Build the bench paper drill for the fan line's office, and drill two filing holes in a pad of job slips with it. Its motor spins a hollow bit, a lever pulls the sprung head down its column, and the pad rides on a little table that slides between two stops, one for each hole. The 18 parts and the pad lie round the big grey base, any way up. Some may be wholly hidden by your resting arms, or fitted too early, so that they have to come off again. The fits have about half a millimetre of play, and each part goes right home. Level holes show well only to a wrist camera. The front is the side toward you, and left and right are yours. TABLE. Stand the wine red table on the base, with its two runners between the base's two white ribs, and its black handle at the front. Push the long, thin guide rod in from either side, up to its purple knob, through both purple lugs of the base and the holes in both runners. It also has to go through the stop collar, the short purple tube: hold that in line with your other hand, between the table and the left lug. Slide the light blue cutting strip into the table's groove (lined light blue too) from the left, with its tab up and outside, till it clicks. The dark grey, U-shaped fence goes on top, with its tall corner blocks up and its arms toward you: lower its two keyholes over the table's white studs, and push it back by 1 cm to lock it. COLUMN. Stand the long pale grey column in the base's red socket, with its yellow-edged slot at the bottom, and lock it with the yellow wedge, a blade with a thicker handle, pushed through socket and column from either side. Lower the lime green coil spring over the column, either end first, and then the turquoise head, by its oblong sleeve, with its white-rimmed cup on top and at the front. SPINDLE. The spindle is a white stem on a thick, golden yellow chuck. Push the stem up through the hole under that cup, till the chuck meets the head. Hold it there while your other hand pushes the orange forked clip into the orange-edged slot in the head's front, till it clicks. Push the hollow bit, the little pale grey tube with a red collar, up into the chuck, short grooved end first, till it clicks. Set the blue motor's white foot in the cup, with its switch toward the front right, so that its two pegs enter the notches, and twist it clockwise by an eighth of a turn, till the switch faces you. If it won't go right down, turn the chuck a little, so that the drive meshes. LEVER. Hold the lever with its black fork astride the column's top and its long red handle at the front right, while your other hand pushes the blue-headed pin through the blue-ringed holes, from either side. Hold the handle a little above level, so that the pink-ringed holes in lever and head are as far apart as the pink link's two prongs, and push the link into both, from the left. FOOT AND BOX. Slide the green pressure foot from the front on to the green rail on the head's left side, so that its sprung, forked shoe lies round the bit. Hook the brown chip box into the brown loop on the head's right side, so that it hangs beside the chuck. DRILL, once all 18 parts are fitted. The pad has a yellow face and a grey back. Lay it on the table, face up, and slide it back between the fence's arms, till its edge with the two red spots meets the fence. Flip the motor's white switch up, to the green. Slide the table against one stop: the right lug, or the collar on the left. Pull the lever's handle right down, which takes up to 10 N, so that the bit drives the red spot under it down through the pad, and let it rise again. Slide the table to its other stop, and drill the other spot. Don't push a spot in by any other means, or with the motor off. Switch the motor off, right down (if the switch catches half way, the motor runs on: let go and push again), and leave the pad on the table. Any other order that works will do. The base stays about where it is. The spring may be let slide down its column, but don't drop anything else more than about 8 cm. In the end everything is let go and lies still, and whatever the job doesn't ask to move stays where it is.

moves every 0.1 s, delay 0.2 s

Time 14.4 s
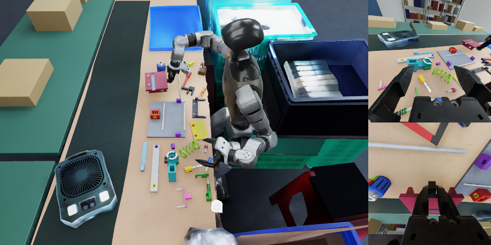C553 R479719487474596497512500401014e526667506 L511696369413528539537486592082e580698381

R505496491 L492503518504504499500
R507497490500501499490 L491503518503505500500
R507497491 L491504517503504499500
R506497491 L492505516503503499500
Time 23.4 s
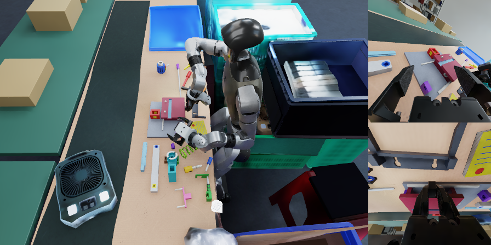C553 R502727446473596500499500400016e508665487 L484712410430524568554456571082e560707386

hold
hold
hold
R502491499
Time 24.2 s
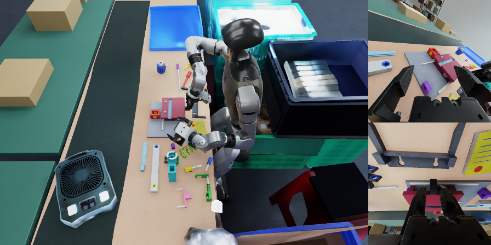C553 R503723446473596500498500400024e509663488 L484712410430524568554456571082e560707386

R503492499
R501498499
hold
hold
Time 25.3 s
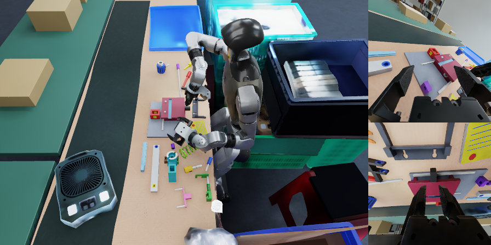C553 R498717448471596502486498401024e510659490 L484712410430524568554456571082e560707386

R476498516498515501500
R474499521498517501500
R477500520499515501500
R480501522499515501500
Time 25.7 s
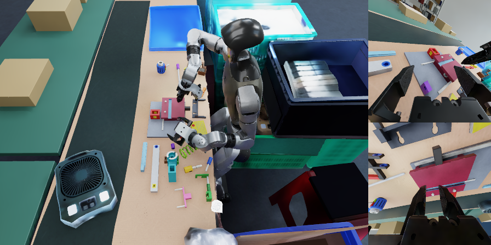C553 R489716454471595506467496406024e512657493 L484712410430524568554456571082e560707386

R479502528499516501500
R481501526499515501500
R483501528499515500506
R483502533499517500506
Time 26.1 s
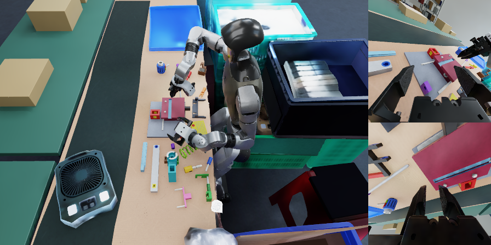C553 R483717462472595511450495413024e514656496 L484712410430524568554456571082e560707386

R485502532500516500500
R488502533500515500500
R490502536500516500500
R491502536500516500500
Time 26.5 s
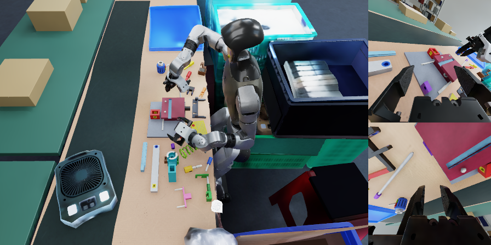C553 R479718471475596515438496422029e516656498 L484712410430524568554456571082e560707386

R493502536499515500500
R495502540499516500500
R497501540500516500500
R499501539500516500505
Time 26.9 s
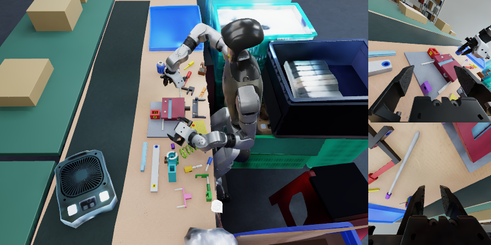C553 R477719486479596520423497436029e519656501 L484712410430524568554456571082e560707386

R502502541500516499505
R503502542500516499500
R506502542500516500500e512504508
R509502543500516500500e513504508
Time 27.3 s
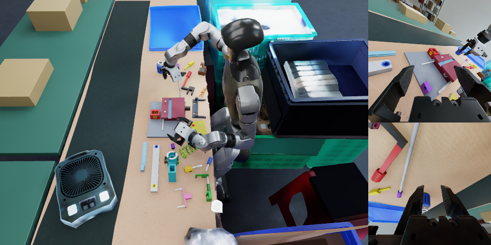C553 R478720499485596523413498451033e523656504 L484712410430524568554456571082e560707386

R508499543500516501500
R508496542501516501500
R513499542500517500500
R514500539500515500500
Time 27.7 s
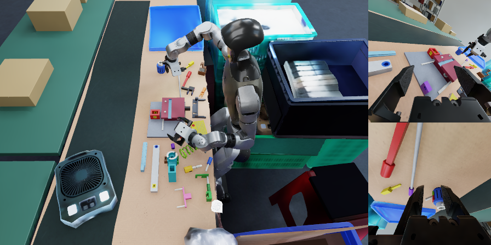C553 R482721512491596526405500467033e526656506 L484712410430524568554456571082e560707386

R511500530500511501500
R510500525501509501500
R511501523501509500500
R511501523501509500500
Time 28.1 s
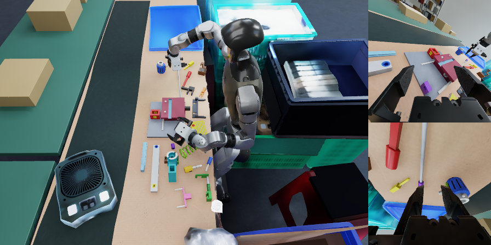C553 R485722522494596527402500480033e529656508 L484712410430524568554456571082e560707386

R510501521501508500500
R509500519501507500500
R508500516501506500500
R507500515501505500500
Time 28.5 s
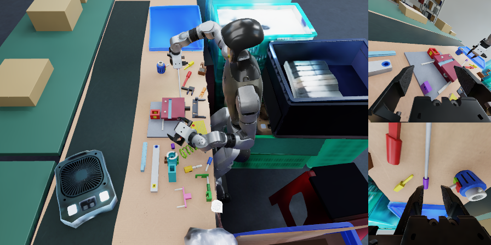C553 R488723527497596527401500487033e529657508 L484712410430524568554456571082e560707386

R507499514501505500500
R507499514501505500500
R507500513501504500500
R507500513501504500500
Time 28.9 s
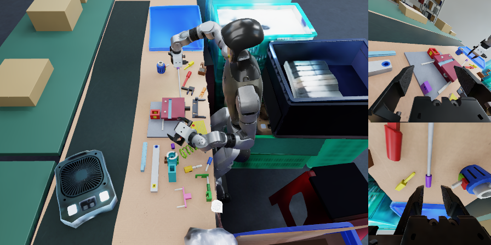C553 R489723529497596526401500490033e530657508 L484712410430524568554456571082e560707386

R506499511501504500500
R505498509502503500500
R504498509502503500500
R504499508502503500500
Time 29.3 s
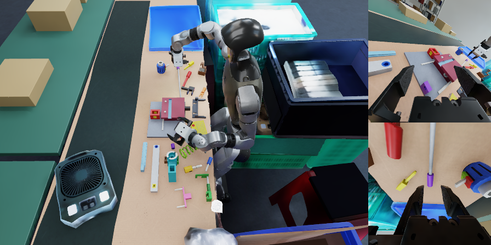C553 R490723530498596526400500492033e530657508 L484712410430524568554456571082e560707386

R504499508
R503499506
R502499504
R501499503
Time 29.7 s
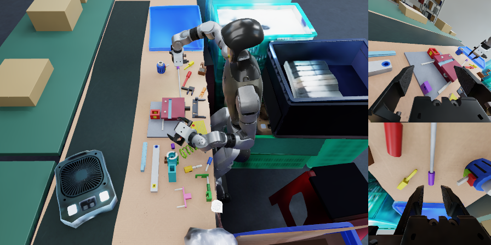C553 R491723532498596528400500493033e530657508 L484712410430524568554456571082e560707386

hold
hold
hold
hold
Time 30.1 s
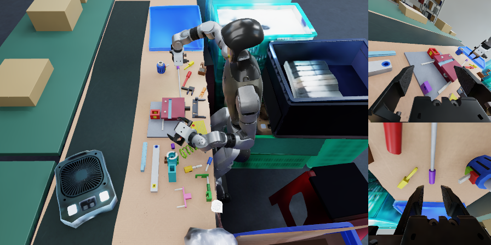C553 R491723532498596528400500494033e530657508 L484712410430524568554456571082e560707386

R500509503
R499519507499500500500
R498521508
R498517506
R499513506
